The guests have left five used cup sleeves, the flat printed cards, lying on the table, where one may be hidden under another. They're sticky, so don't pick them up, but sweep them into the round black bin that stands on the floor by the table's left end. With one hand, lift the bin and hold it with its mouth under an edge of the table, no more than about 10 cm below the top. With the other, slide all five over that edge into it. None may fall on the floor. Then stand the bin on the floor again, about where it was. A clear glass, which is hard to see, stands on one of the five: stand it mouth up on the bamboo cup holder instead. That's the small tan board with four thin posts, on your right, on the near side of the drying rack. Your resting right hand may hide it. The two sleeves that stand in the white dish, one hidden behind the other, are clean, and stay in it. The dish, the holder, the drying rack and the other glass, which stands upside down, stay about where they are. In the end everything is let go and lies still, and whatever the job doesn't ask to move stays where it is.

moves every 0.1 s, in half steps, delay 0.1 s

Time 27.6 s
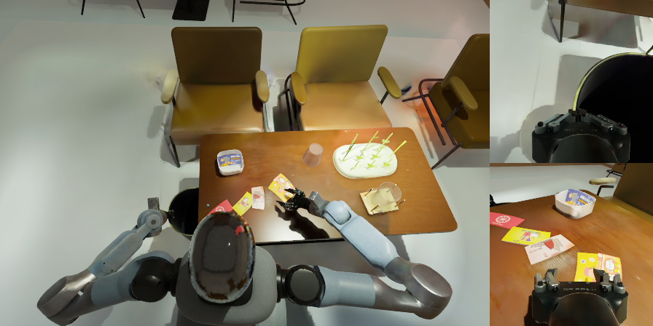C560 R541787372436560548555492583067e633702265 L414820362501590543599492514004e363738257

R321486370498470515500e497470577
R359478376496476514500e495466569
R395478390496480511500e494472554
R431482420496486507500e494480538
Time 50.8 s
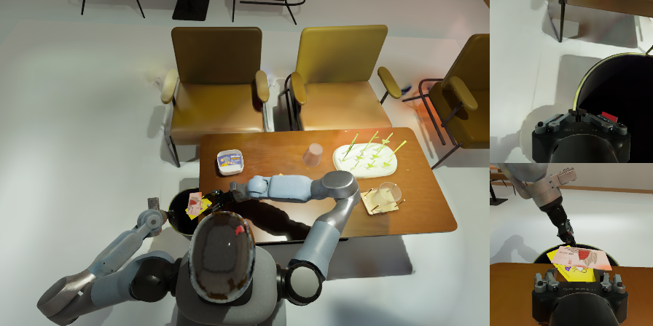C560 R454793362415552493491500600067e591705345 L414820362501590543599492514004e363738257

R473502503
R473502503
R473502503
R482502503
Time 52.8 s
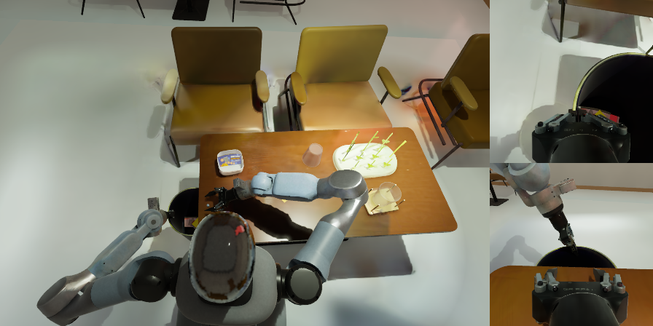C560 R458787362416553492491500600067e596698342 L414820362501590543599492514004e363738257

R512470507
R514464508
R513464510
R510470511
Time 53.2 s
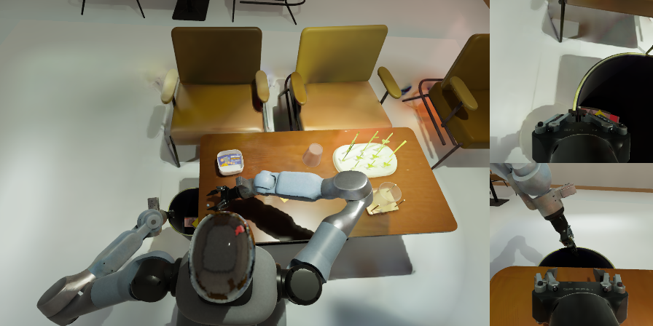C560 R461783362416553492491500600067e598696340 L414820362501590543599492514004e363738257

R504480509
R500488507
R500490507
R500490507
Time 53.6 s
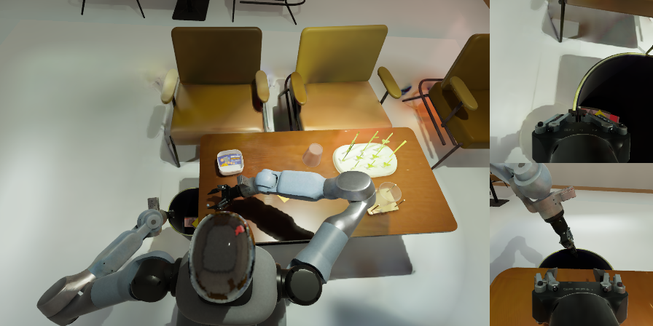C560 R462781363416553492491500600067e600695339 L414820362501590543599492514004e363738257

R500492507
R499494506
R500496504
R501498503
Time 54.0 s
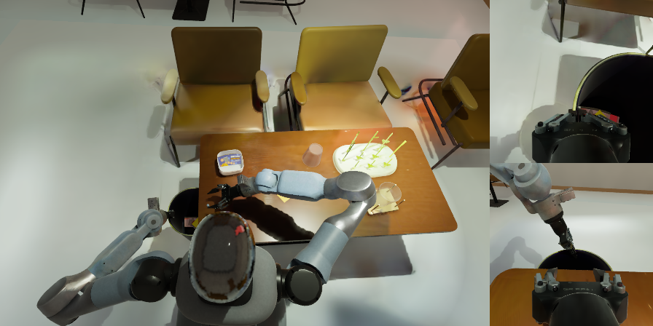C560 R462780363415553493491500600067e600695338 L414820362501590543599492514004e363738257

hold
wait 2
R517500519499504502500e512502491
R568500563500512504500e538508467
R644506614500522504500e571514435
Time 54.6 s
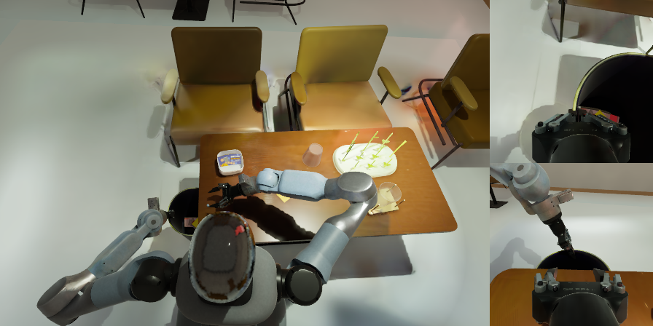C560 R465779366414551494493500600067e603695335 L414820362501590543599492514004e363738257

R722518644500532504500e593520401
R787530636501538503500e599522375
R692526576500526500500e559514419
R710530545499526497500e552512412
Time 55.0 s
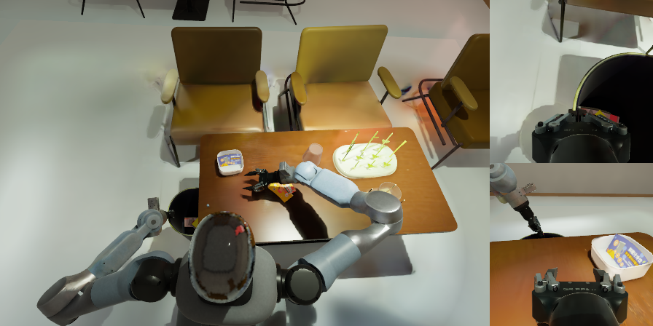C560 R508781390413548512513499599067e619698317 L414820362501590543599492514004e363738257

R764528509499524497500e557514383
R721534518499526495500e543510407
R683532484499520495500e527508423
R672520459500514496500e524506419
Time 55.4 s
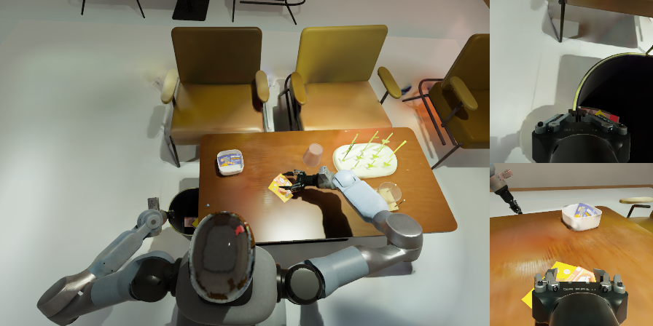C560 R549786393417550524527499596067e628700299 L414820362501590543599492514004e363738257

R672530464497520494500e522506423
R564514482497508498500e506502474
R506502497
hold
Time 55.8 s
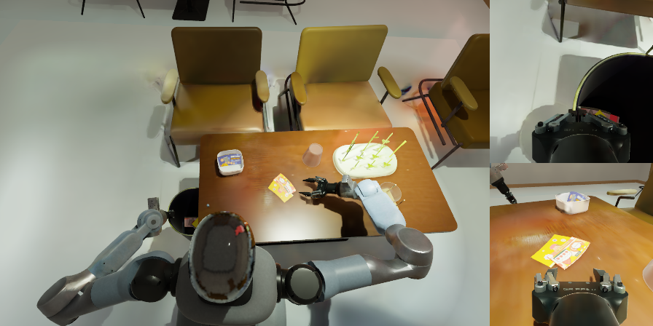C560 R573789388420552530535499594067e631701288 L414820362501590543599492514004e363738257

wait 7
R499504502500504500500
R499508506500510500500
R499510506500514500500
R500512504500514500500
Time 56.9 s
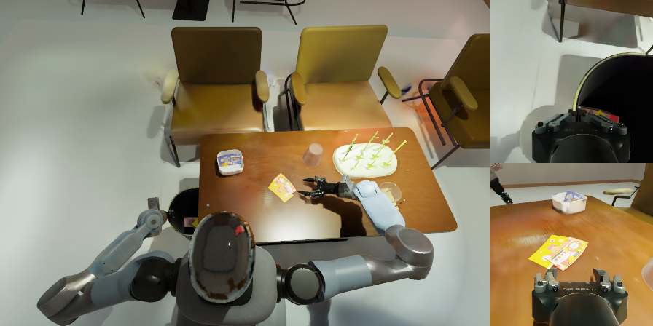C560 R572790389421552534539499592067e631701288 L414820362501590543599492514004e363738257

R496518507500508500500
R494522510
R484514507500490500500
R478506501500480500500
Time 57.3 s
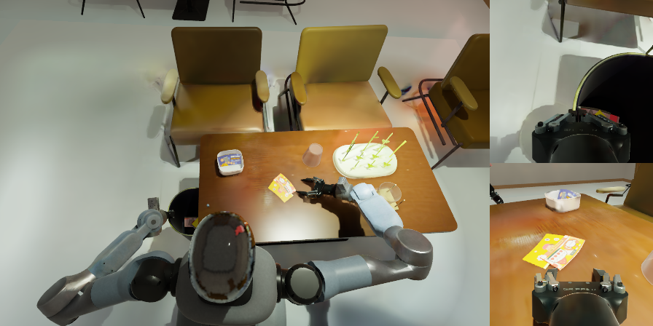C560 R571793390422552536542500591067e631702289 L414820362501590543599492514004e363738257

R483504502501482498500
R485504503501486498500
R479504500500484500500
R474502501500482500500
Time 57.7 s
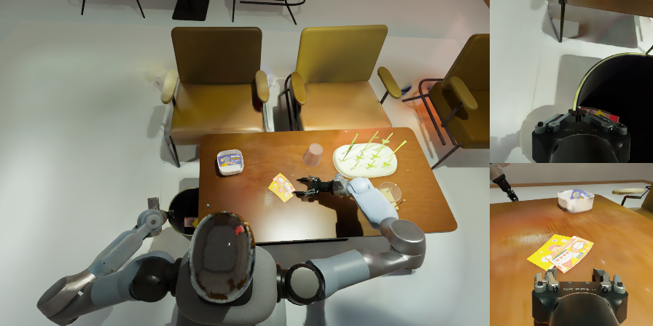C560 R566794390418552526530500595067e629702296 L414820362501590543599492514004e363738257

R476502502501482498500
R476502502501482498500
R474502501500482500500
R477502500500484500500
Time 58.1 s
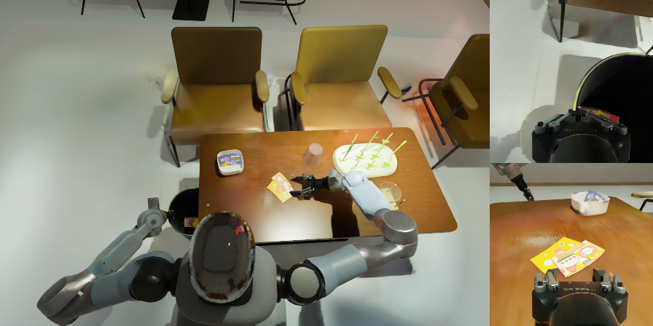C560 R560794389416552514516500599067e626703304 L414820362501590543599492514004e363738257

R478502501501486498500
R476502502501490498500
R477502500500492500500
R476502497500492500500
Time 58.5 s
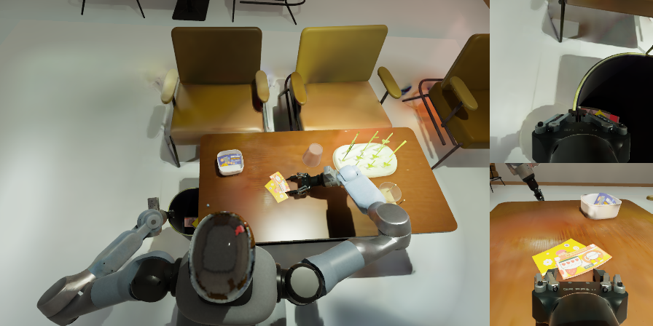C560 R554794389415552507507500600067e623703310 L414820362501590543599492514004e363738257

R473502498500490500500
R470502499500490500500
R472502500500490500500
R473502498500490500500
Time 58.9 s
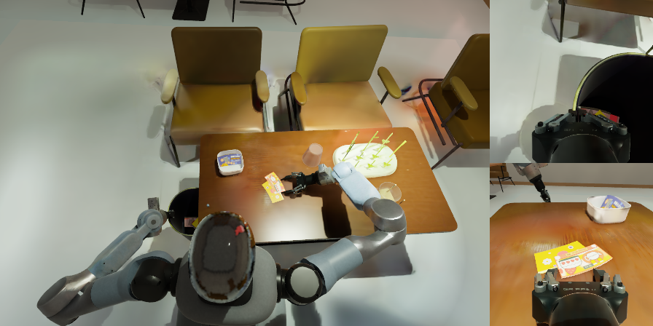C560 R548794389415552501501500600067e621704314 L414820362501590543599492514004e363738257

R479502500500494500500
R478502499502496501500
R475502499501496498500
R469502498500494500500
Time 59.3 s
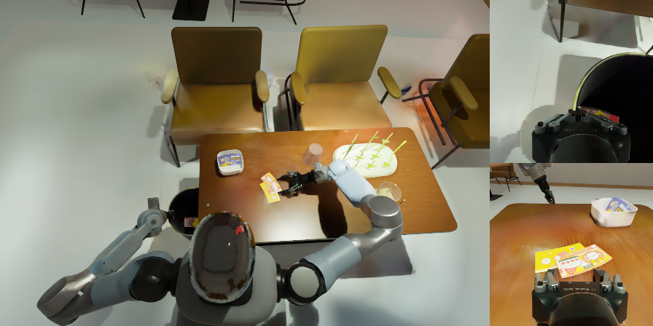C560 R544794389415552497496500600067e620704317 L414820362501590543599492514004e363738257

R470502496500494500500
R472502497500494500500
R476502497
R474502496
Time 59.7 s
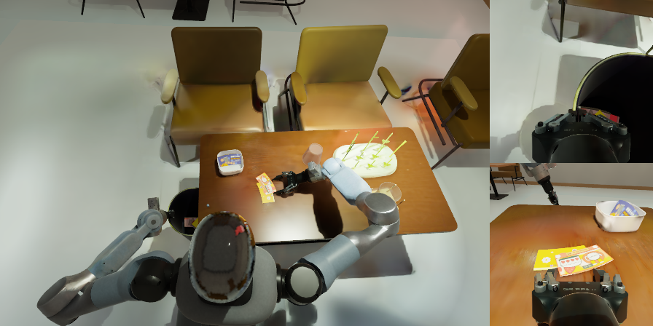C560 R538794388415552494492500600067e618704319 L414820362501590543599492514004e363738257

R474502496500496500500
R471502494
R470502496500496500500
R472502497500496500500
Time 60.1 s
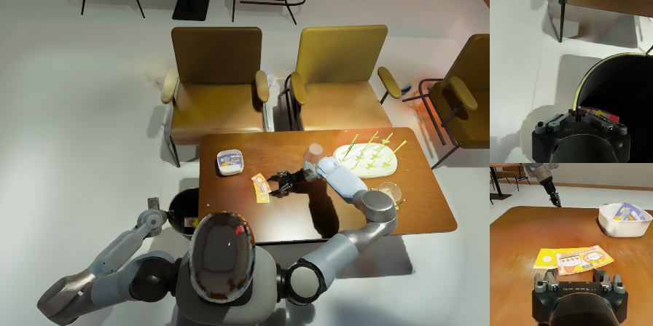C560 R532794387415552492490500600067e616704321 L414820362501590543599492514004e363738257

R474502496
R477502496501496498500
R475502495
R470502496500496500500
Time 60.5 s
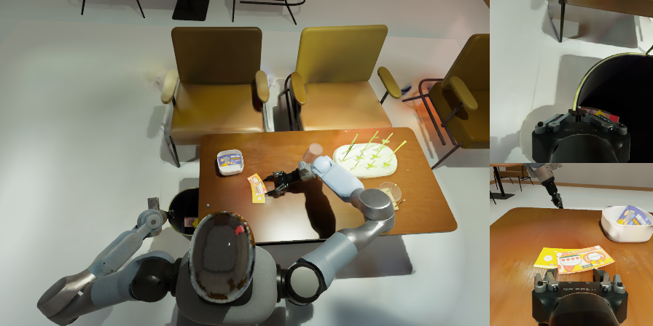C560 R527794387415552490488499599067e615704323 L414820362501590543599492514004e363738257

R471502494
R471502494500496500500
R477502496
R474502496
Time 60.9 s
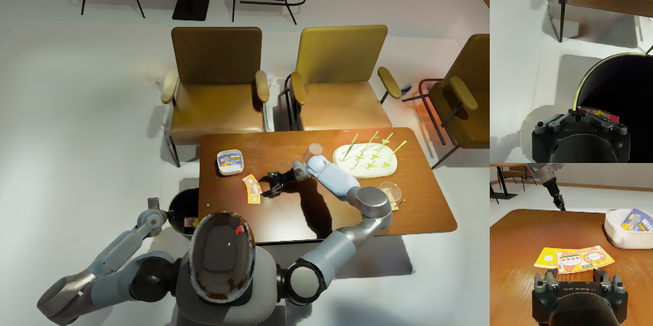C560 R521794386416552488485500599067e613704325 L414820362501590543599492514004e363738257

R474502496500498500500
R470502492500494500500
R469502493
R471502494500496500500
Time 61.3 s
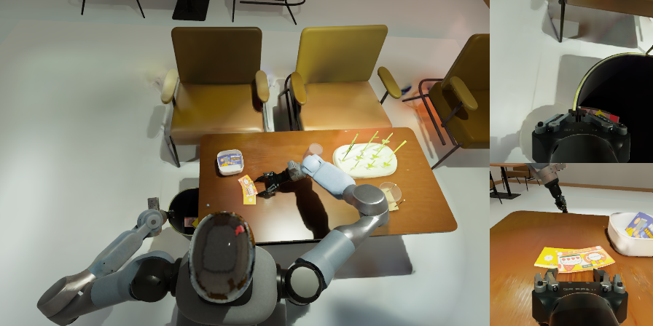C560 R516794385416552486483500599067e611704328 L414820362501590543599492514004e363738257

R478502494
R475502495
R474502494500498500500e487492514
R470502492500496500500e484492516
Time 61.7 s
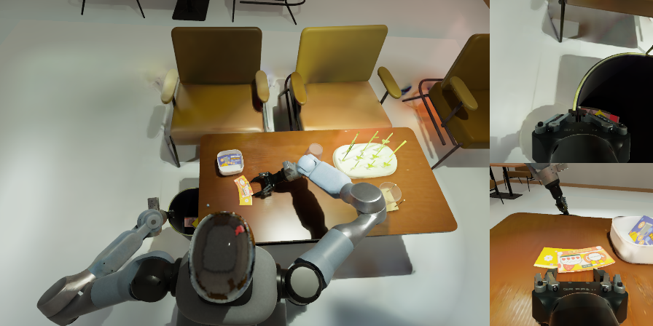C560 R511794384416552484481500598067e610704330 L414820362501590543599492514004e363738257

R472502493501496498500
R474502494501496498500
R476502493
R477502496500496500500
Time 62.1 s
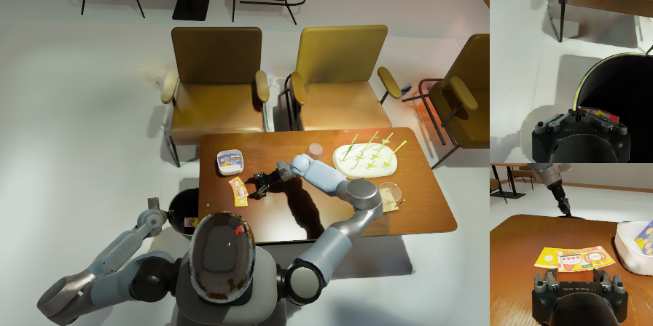C560 R505794382417552482479500598067e607703333 L414820362501590543599492514004e363738257

R475502495
R472502493500496500500
R472502493
R470502492500496500500
